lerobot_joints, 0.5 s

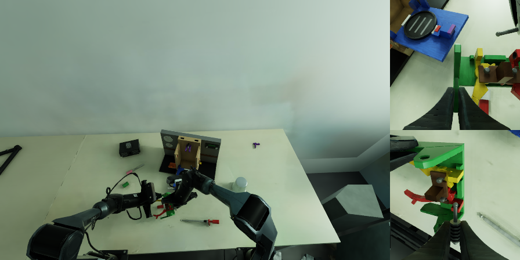R joints 47 108 -75 27 58 15, 207 31 111, -18 34 -92, 27 -88 -38, 10. L joints -12 89 -26 87 -33 -28, 260 119 88, 35 -63 -69, -93 -24 -26, 6. Camera -54 -41 936, 66 -3 -75, -3 -100 1
{"right_j1.pos": 47.1, "right_j2.pos": 107.9, "right_j3.pos": -74.7, "right_j4.pos": 26.6, "right_j5.pos": 57.8, "right_j6.pos": 15.3, "right_grip.pos": 10, "left_j1.pos": -12.3, "left_j2.pos": 89.4, "left_j3.pos": -26.4, "left_j4.pos": 86.9, "left_j5.pos": -32.9, "left_j6.pos": -28.2, "left_grip.pos": 6}

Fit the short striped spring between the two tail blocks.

{"right_j1.pos": 47.4, "right_j2.pos": 110.2, "right_j3.pos": -74.5, "right_j4.pos": 29.0, "right_j5.pos": 53.9, "right_j6.pos": 18.1, "right_grip.pos": 0, "left_j1.pos": -12.3, "left_j2.pos": 89.4, "left_j3.pos": -26.4, "left_j4.pos": 86.9, "left_j5.pos": -32.9, "left_j6.pos": -28.2, "left_grip.pos": 0}
